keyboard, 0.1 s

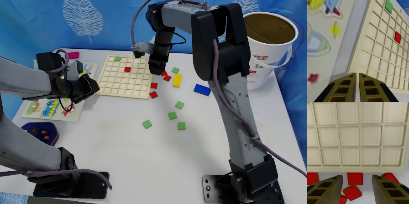R -11 535 513, -21 98 0, 15 3 99, 42. L -238 535 416, 35 74 57, 84 -52 17, 2. Camera 555, -3 84 55, 100 4 0

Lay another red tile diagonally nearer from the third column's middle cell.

R> f1 x1 L> x1
